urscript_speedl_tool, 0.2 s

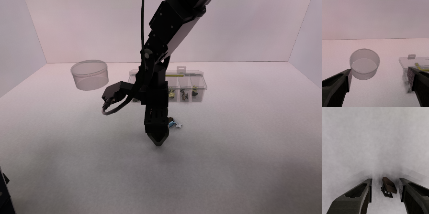R -8 320 330, 0 100 0, 0 0 100, 31. L -254 1 373, 13 42 90, 99 -10 -10, 69. Camera 337, -1 59 81, 100 1 0

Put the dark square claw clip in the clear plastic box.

speedl(in_tool([0.003, 0.003, 0.000, -0.03, -0.02, 0.01]), a=5) # right
rq_move(190) # right
speedl(in_tool([0.000, 0.000, 0.000, 0.00, 0.00, 0.00]), a=5) # left
rq_move(0) # left
